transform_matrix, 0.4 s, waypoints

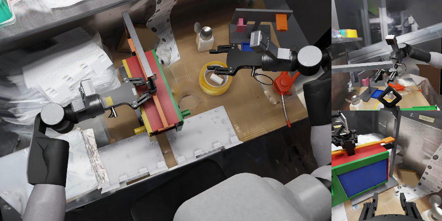R 416 -244 203, 60 73 -34, 78 -62 3, 43. L 424 -39 232, -15 -99 -5, -99 15 -6, 22. Camera 135 75 1077, 24 -13 -96, -49 -87 0
right matrix: 0.191 0.780 0.596 0.416 0.282 -0.625 0.728 -0.244 0.940 0.029 -0.339 0.203; gripper: 0.043
left matrix: -0.063 -0.987 -0.145 0.424 -0.042 0.148 -0.988 -0.039 0.997 -0.056 -0.051 0.232; gripper: 0.022

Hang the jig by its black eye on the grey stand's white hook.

right matrix: 0.106 0.928 0.356 0.391 0.335 -0.371 0.866 -0.208 0.936 0.027 -0.351 0.180; gripper: 0.042
left matrix: -0.054 -0.989 -0.139 0.426 -0.048 0.141 -0.989 -0.038 0.997 -0.047 -0.055 0.229; gripper: 0.000
